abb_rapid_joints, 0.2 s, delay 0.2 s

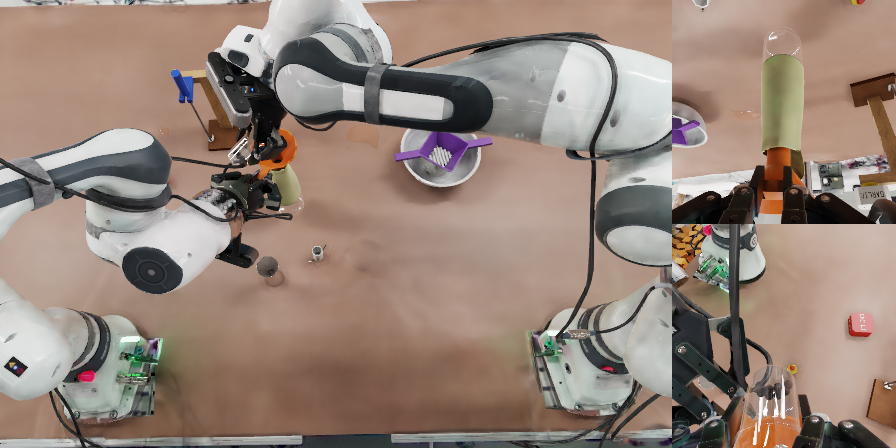R joints 48 26 13 -82 22 122 -69, 319 166 339, -22 41 -88, 88 47 0, 46. L joints -38 -30 -22 -161 59 160 87, 283 148 291, 67 -25 -70, 34 94 -1, 16. Camera -82 9 1055, 33 0 -94, -1 -100 -1
T_ROB_R: MoveAbsJ [47.9,25.8,12.5,-82.1,22.1,121.6,-68.7], vmax, fine, tool0;
T_ROB_R: g_MoveTo 46.5;
T_ROB_L: MoveAbsJ [-38.3,-30.4,-22.0,-160.6,58.6,159.9,87.5], vmax, fine, tool0;
T_ROB_L: g_MoveTo 15.7;

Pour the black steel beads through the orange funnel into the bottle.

T_ROB_R: MoveAbsJ [46.9,25.7,13.3,-83.0,24.3,122.9,-71.1], vmax, fine, tool0;
T_ROB_R: g_MoveTo 6.6;
T_ROB_L: g_MoveTo 0.1;
